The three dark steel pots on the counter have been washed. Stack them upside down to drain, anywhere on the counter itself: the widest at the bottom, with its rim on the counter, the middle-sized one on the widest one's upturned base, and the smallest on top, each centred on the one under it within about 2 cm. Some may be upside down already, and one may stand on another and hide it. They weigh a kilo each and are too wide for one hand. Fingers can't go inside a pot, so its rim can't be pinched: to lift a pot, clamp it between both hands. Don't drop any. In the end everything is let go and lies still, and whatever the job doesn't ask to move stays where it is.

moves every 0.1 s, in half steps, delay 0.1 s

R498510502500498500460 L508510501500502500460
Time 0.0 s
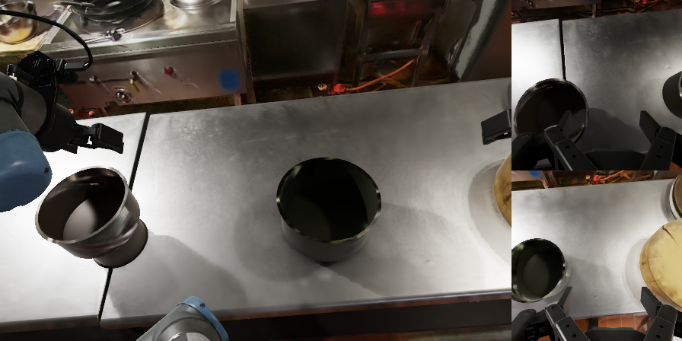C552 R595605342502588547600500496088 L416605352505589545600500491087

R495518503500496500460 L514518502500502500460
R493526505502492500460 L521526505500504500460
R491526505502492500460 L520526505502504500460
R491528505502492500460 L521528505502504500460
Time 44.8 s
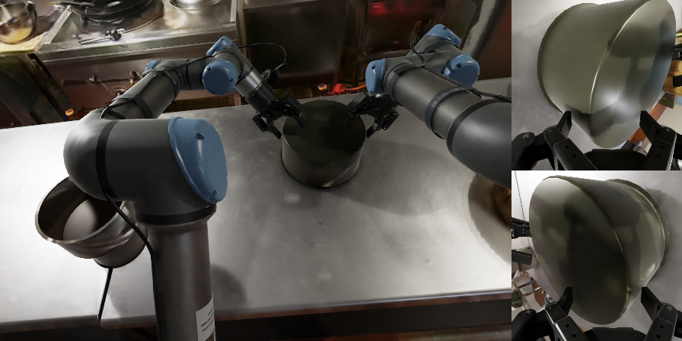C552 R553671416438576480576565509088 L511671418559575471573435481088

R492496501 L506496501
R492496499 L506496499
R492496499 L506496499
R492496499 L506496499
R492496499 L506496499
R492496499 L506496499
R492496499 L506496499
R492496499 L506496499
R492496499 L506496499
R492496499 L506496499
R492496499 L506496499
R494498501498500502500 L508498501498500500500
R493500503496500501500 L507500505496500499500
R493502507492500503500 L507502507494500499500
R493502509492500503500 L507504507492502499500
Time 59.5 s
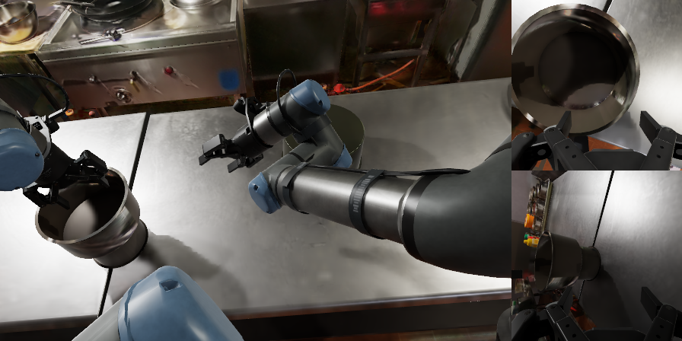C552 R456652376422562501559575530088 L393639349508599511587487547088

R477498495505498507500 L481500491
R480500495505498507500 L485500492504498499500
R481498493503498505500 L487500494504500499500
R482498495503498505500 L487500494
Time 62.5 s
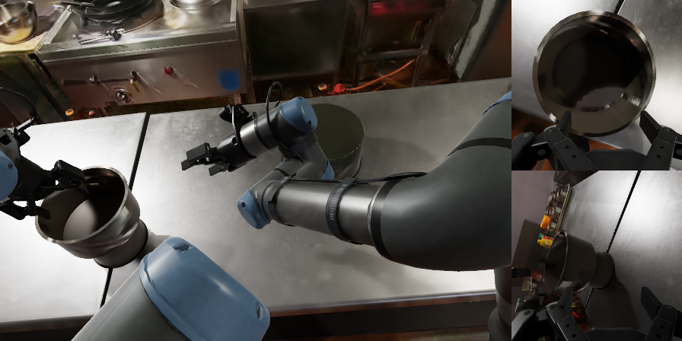C552 R444651373415552504549577540088 L383639344511597520585480549088

R467502493509498507500 L476504486513498496500
R466502495509498507500 L476504486513498496500
R466502495509498509500 L476504486512498498500
R466502495509498509500 L476504486510496497500
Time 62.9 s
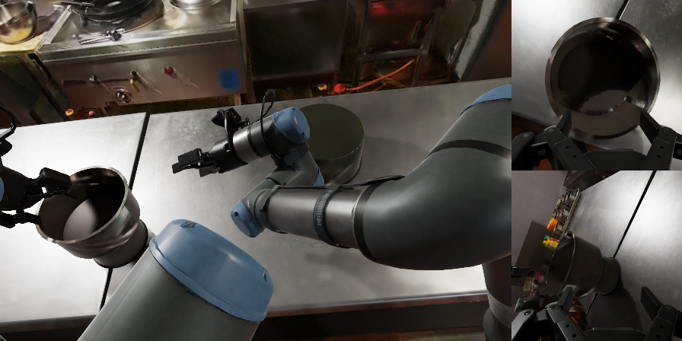C552 R438651372412548506545577545088 L379639342513595528584474548088

R468500495509498507500 L475506488513498496500
R468500497509500507500 L475506490515498496500
R466500497509500507500 L477508491519498497500
R466502497511500508500 L479506491519496497500
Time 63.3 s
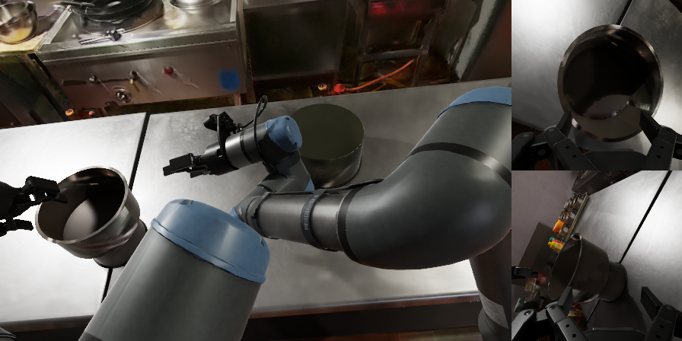C552 R433651371410543508541577550088 L374640340515592536582469547088

R466500497511498506500 L477506491519496497500
R478502497508500503500 L485504494510498497500
R476500499505500505500 L487508494512500498500
R474502496507500505500 L488510496517500496500
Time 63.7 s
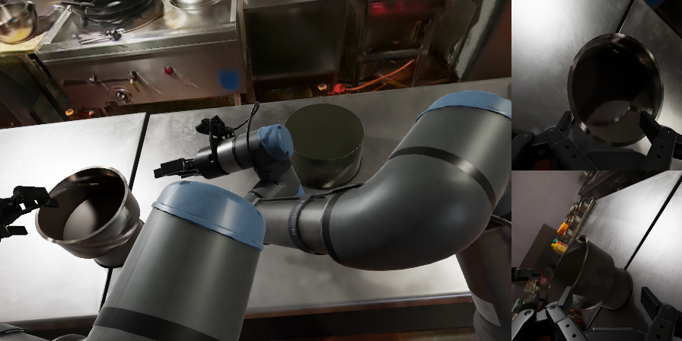C552 R427650371408539510538575554088 L370640338515588545581463545088

R466502497509500505500 L480512495523498495500
R468502497511500506500 L480510495523498497500
R468502497509500505500 L482510495523498497500
R466502497510500503500 L484512498525498497500
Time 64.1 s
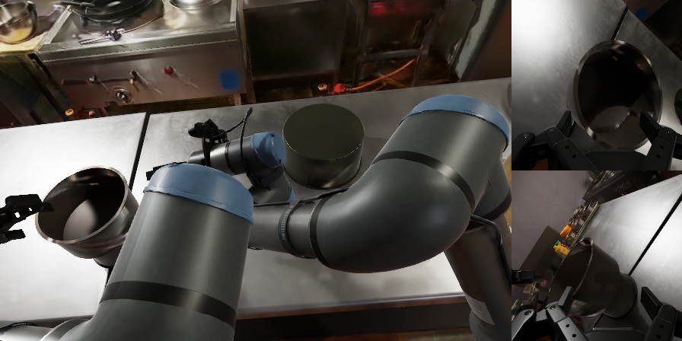C552 R422650370407535512535573558088 L367642337517581556580456540088

R466502497510502503500 L484514500525498495500
R472502498510502503500 L486512498521498497500
R472504498508500503500 L488514500523498497500
R470504498508500501500 L490514501524498499500
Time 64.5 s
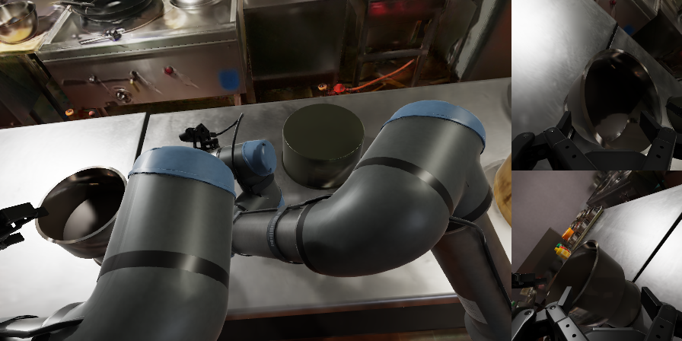C552 R416650370406532515534571562088 L364644337517572567579449534088

R466504497508500501500 L490516503527498498500
R476504499508502501500 L492512501518498499500
R478504499506502501500 L495514503516498498500
R480504499506502501500 L495514503518498499500
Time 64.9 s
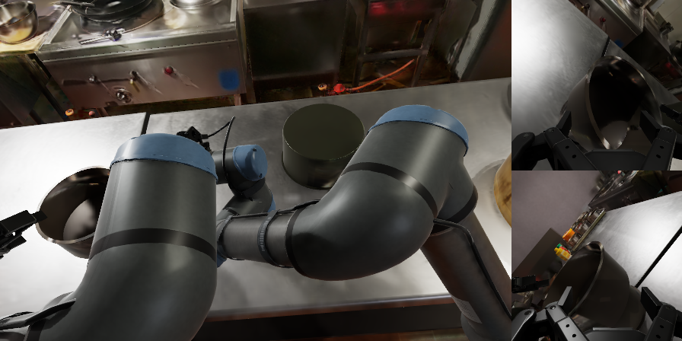C552 R411651369406530516533568565088 L362646337517562577578444528088

R476506497 L495514505520498499500
R478504497504500501500 L495512505520498499500
R484504498 L497510504514498500500
R486504500504500501500 L497510504512498498500
